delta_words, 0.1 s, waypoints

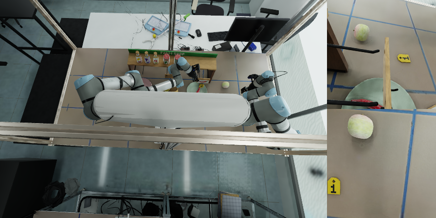R 788 1314 558, -4 100 -5, 100 4 6, 88. L 335 1329 701, 63 75 -21, -5 -22 -97, 7. Camera 1540, -1 96 29, 100 1 0

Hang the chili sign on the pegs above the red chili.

L left 1 away 6 tipaway 0 close 7
